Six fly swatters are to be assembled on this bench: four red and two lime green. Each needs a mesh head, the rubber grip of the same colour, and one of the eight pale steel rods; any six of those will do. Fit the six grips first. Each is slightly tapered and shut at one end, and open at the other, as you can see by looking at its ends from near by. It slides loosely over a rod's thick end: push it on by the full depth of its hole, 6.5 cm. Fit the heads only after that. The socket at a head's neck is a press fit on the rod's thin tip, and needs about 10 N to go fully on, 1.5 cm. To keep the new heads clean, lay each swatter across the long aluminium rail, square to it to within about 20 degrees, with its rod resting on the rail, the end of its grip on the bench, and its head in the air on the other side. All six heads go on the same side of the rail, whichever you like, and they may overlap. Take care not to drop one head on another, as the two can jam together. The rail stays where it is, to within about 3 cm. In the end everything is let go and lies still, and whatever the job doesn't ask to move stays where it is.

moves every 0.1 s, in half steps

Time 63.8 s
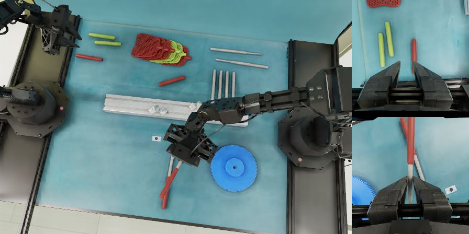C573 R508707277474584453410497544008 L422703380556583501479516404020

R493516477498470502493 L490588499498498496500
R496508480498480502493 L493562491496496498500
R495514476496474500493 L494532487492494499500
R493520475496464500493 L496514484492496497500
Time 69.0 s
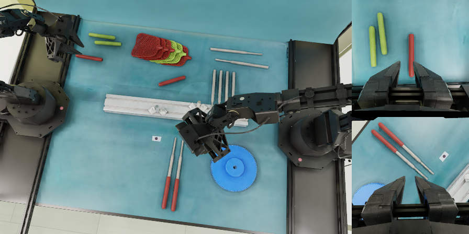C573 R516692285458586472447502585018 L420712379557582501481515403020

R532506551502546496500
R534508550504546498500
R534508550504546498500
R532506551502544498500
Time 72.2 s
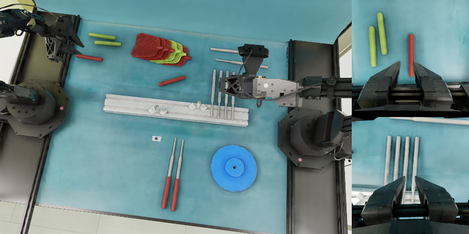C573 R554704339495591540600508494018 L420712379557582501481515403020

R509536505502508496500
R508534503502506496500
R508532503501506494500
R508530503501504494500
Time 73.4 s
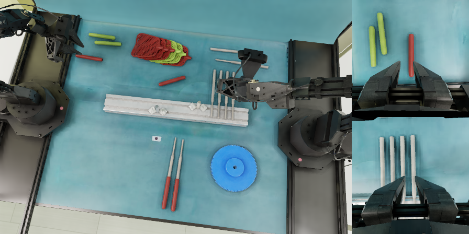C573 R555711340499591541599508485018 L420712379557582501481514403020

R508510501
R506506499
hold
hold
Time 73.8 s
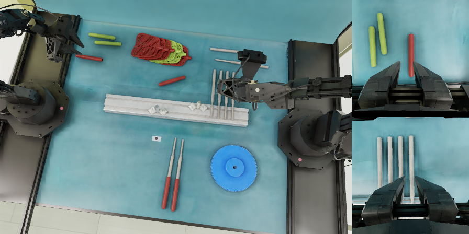C573 R556712340500591541599506486018 L420712379557582501481514403020

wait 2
R500504498 L498512500494500501500
R500510498500498498500 L496524498488500501500
R500514496 L494530499486500502500
R500512496498498496500 L493528505488500501500
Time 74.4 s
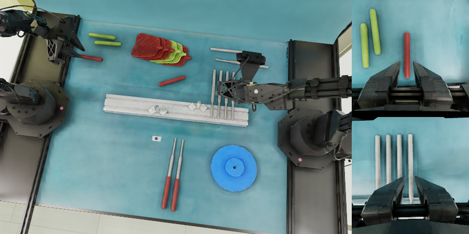C573 R556713339501591541599504487018 L420716378556583495481507402020

R500508498 L495520507492500501500
R500510500498500496500 L497516508494500501500
R498514500 L499514508494500501500
R498514500500498496500 L497512510494500501500
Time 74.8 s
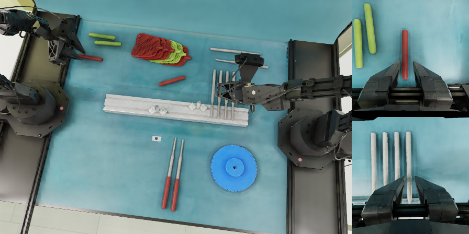C573 R556716339504592540599501487018 L419720377556583491481502402020

R496512502500498496500 L499514510494500501500
R496512500497500494500 L499514508494500499500
R494512501 L499512508
R492504503 L499508506
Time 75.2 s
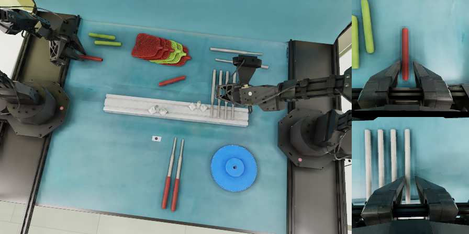C573 R557719339507592539599497487018 L419722377556582488481498402020

R490498503 L499502508
R490496503 L499500508
R490494503 L499498508
R490494503 L499498508
R490494503 L499498508
R490496503 L499500506
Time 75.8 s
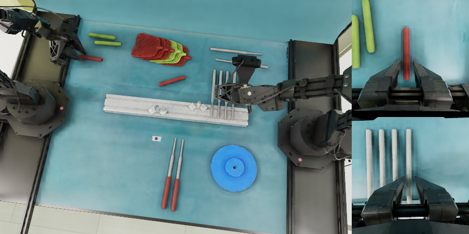C573 R557719339507592539599498487018 L419722378556582488481499402020

R494496503 L500500504
hold
hold
hold
hold
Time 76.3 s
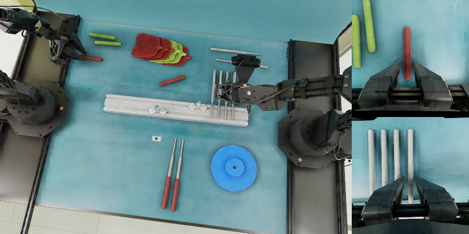C573 R556718339506592539599498487018 L419722378556582488481499402020

R500500500500500500482 L500500498498500500480
R500500500500500500482 L500500500498500500480
R500500500500500500493 L500500500500500502490
R500500500500500500493 L500500500498500502490
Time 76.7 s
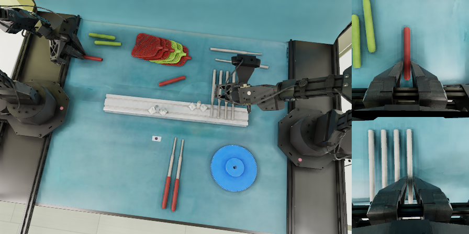C573 R556718339506592539599498487008 L419722378556582488481498402010

R500500500500500500493 L500500500500502500491
hold
R500458500 L502454498
R500416500500498500493 L502408498500500500491
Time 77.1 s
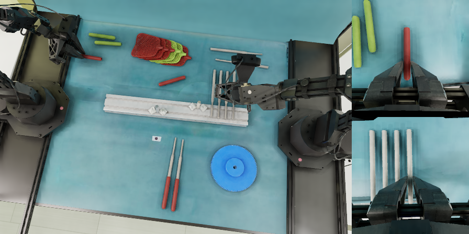C573 R556715339507592539599498488008 L419718378556582487481497402010

R496404496504484502493 L507376493502496500491
R495416493504472502493 L511370487502494500491
R490438485504468502493 L525400469502494500491
R486450480504470502493 L535428456504494500491
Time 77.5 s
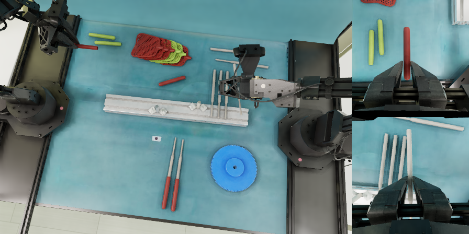C573 R555701338501591541600497504008 L422698375557582491487498401010

R483456478504472502493 L542444447504496500491
R486472483502482502493 L528470461
R486476481502484504493 L531486456500498500491
R483476474504480504493 L538494445498494500491
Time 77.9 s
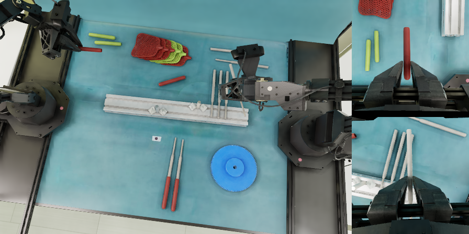C573 R553696335495591542599498516008 L427692368557582493490498401010

R478472466504474504493 L551492434500494500491
R483480476504480502493 L535496452
R481484476504480502493 L533498454500496500491
R478486470504478502493 L536500448500492500491
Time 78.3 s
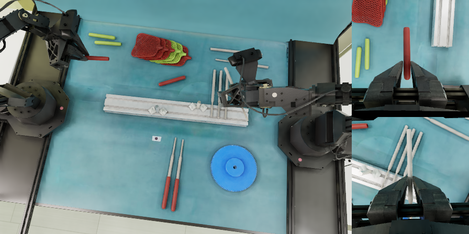C573 R551693330490590543596497529008 L434691358556582495494498400010

R474484463504474504493 L549496434500496500491
R479488472502480504493 L535498454
R479488474502480504493 L533500454502498500491
R478488468502478504493 L537498452502492500491
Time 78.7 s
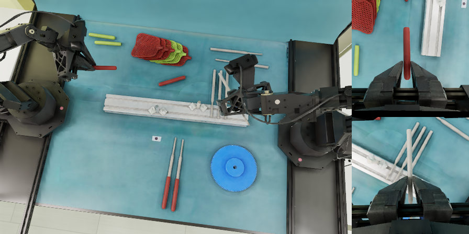C573 R548692325484589542591497540008 L441690349556583497498497400010

R473488461504474504493 L549496436502496500491
R478490470502480504493 L535498456
R479490472502480504493 L535496458504498500491
R476488468502476504493 L541492455504492498491
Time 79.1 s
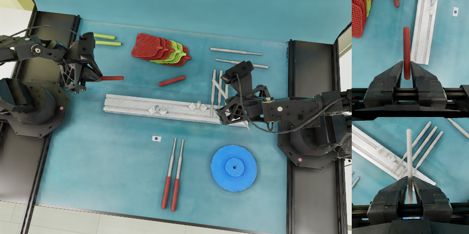C573 R545691320478588541585497552008 L446690340555584499503496400010

R473488459505472506493 L553488438506496497491
R478490468503480506493 L544486459507502495491
R478490470502480504493 L546486459507502495491
R478490468502478504493 L551484456504496496491
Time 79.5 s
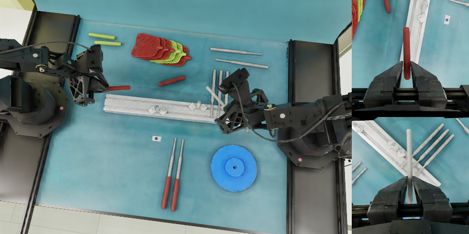C573 R542690314472588539578497562008 L452690331554584501507497400010

R473488459503474506493 L561482437504498496491
R478490468502480504493 L547484454506502495491
R478490468502480504493 L547484454506502495491
R476488467502478504493 L553482452506496495491
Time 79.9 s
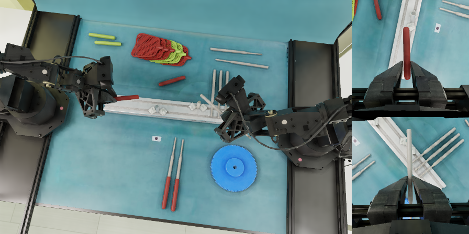C573 R539688309466587536570497572008 L459689322554584504511498401010

R473488459503472506493 L559482435504498496491
R478492468500480504493 L545484451506502495491
R478490468501480506493 L547484452504500496491
R476490465501478506493 L555482449504496496491
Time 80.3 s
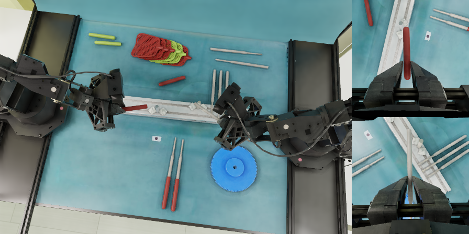C573 R536687304460586532560498580008 L467688313553584507514499401010

R473490459501474506493 L559482439504498496491
R478490468500480504493 L545484453
R477494474500484504493 L547486468502500496491
R475496477500488502493 L550486480
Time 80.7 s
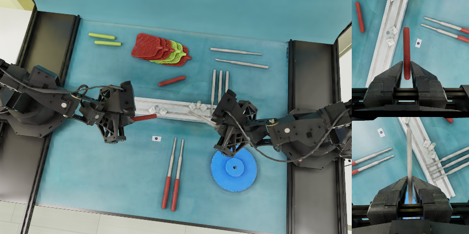C573 R533686299455585528550498587008 L474687306553584509516501401010

R475496477500488502493 L551486484501498494491
R478494480500488502493 L545486487501498494491
R482496482498490502493 L539486488
R484498484498492502493 L533486490
